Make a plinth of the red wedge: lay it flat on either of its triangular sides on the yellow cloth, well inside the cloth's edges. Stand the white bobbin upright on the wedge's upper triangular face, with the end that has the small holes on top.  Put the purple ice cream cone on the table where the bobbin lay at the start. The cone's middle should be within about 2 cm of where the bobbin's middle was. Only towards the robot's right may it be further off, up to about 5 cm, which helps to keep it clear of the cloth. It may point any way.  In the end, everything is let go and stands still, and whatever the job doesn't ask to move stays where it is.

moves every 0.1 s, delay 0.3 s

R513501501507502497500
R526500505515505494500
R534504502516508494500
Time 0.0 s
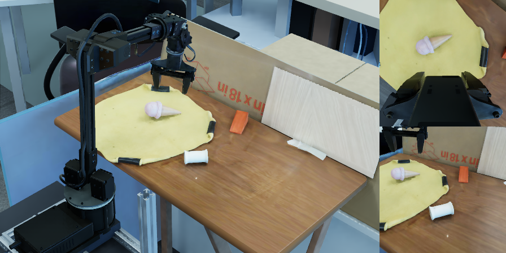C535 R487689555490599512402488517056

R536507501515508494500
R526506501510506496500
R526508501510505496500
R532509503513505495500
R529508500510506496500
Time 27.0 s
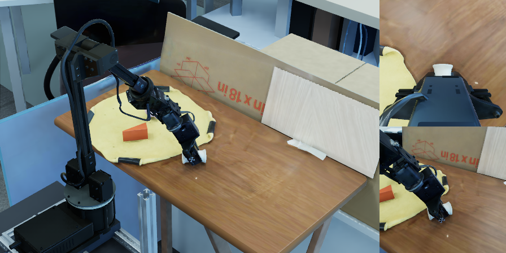C535 R503714525547588506489500599025

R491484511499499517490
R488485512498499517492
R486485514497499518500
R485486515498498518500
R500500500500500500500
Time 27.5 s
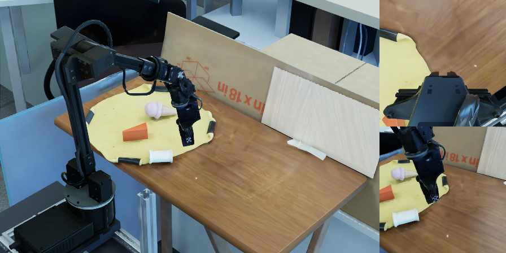C535 R498705527518598500487502599015

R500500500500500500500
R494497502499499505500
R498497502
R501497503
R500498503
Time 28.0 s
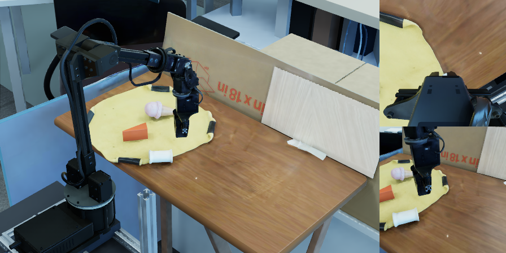C535 R494701530501600497486503599014

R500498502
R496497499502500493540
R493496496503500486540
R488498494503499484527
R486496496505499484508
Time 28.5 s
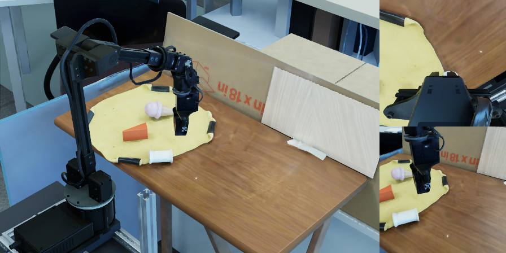C535 R493701530499600497487503599021

R485499495504499484500
R484501494504498484500
R485503495504497484500
R488504497504498485500
R491503499503497491500
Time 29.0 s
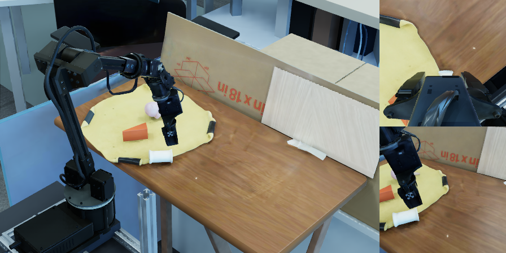C535 R489701527523597500492502600055

R494504500502497495500
R497506501502499495500
R497507500501498496500
R497508500500498497500
R498508500501499496500
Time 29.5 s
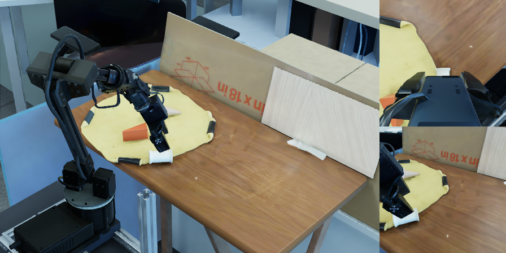C535 R485703525544590504492499600055

R497507500501498497500
R497505500
R498503500
R498502500
R498502501
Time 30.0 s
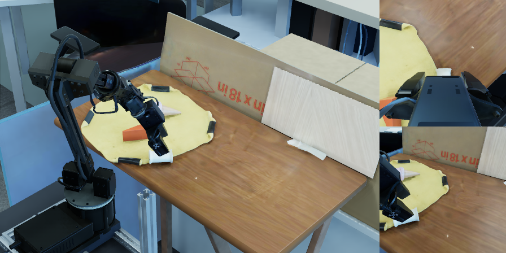C535 R485705525550586507492496600055

R499501501
hold
hold
hold
hold
hold
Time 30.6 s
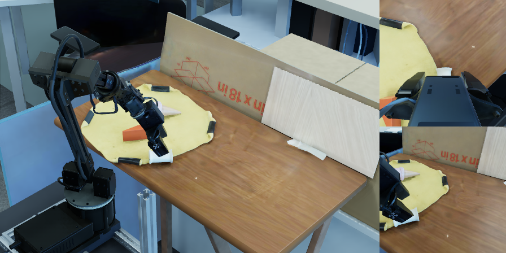C535 R485705525550586508491496600055

R499507499
R498512498499499499500
R498512497
R499509498499500500495
R500508499499500500495
R500508500
R500505500
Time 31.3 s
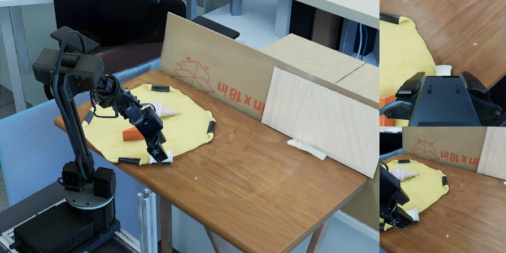C535 R484709525551586508490497599054

R500505500
R500506500
R500505499
R500502500500500500495
R500500500500500500495
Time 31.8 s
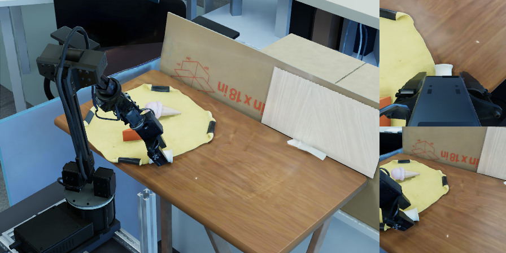C535 R484712525551586508490497599051

hold
hold
hold
hold
R501500500500501500468
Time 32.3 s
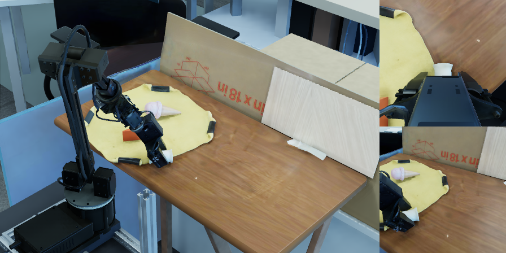C535 R484713525551586507489498599046

R500500500500500500468
R500500500500500500481
R500500500500501500489
R500499501500500500489
R500499500500500500489
hold
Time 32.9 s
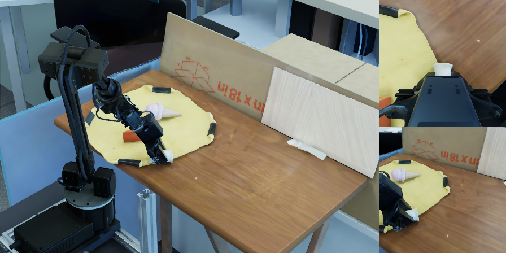C535 R484713525551586507489498599025

hold
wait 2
R500490502500499505490
R500479503499499510490
R500478504499502515490
R501479507499502516490
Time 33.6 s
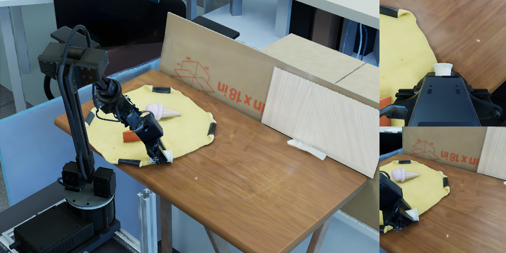C535 R484713525549587507487499599025

R500483508499501517490
R499486508499501517490
R499487509497501517490
R498487510497501518490
R497490511497501518490
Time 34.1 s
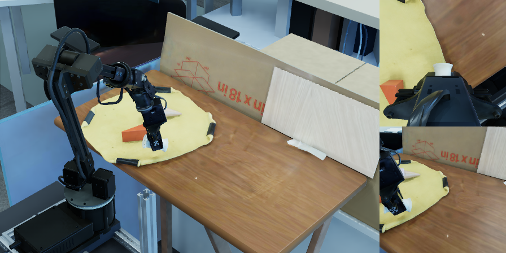C535 R481706527522598502483501598025

R497491511496500518490
R496492512496500518490
R496493513496500518490
R496495513496499519490
R496497513496500519490
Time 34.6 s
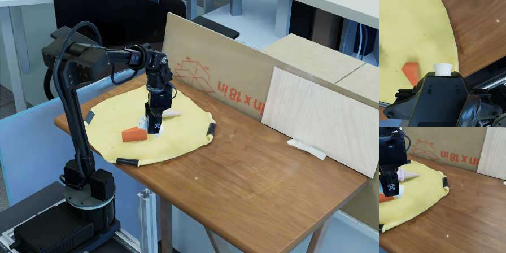C535 R477699533489599497481501598025

R496497512496500519490
R496498512496499519490
R496500512496499519490
R497501512496500518490
R497503511496500519490
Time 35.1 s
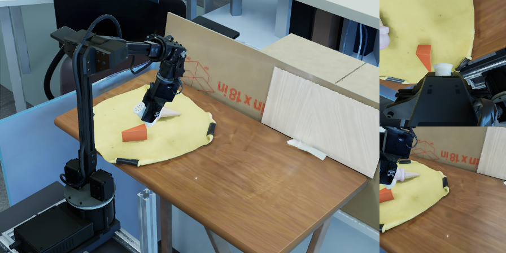C535 R474696538460591489478501597025

R498504510496499519490
R499507508496499519490
R500508507497500518490
R501505504498500511490
R502506502498500506490
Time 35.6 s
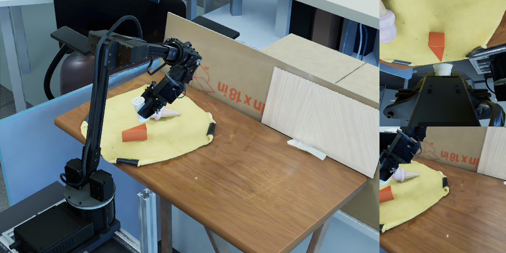C535 R470697544430569481474500596025

R502505502499501505490
R502506502500501504490
R501506501500500504490
R501506501499500505490
R502505502499501504490
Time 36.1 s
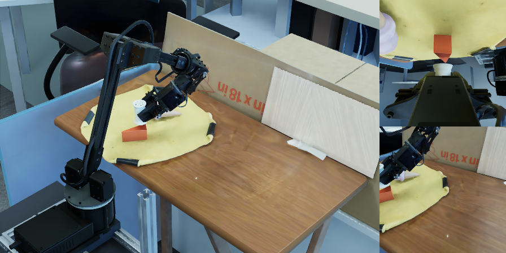C535 R469700546421556477473500596025

R502503501
R502500500
R503499501
R503499500
R502499500
